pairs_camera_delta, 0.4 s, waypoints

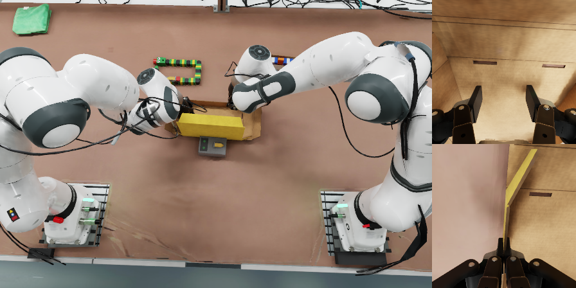R 56 -169 1197, -23 33 91, -3 94 -35, 4. L -95 -94 1182, 35 34 87, 3 -94 35, 56. Camera 1094, -1 -35 -94

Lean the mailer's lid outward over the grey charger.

R: position x=+3 y=+4 z=+2 rotation rx=+0.0 ry=+0.2 rz=-0.5 grip=-4 | L: position x=-2 y=-1 z=-1 rotation rx=+0.0 ry=+0.0 rz=+0.5
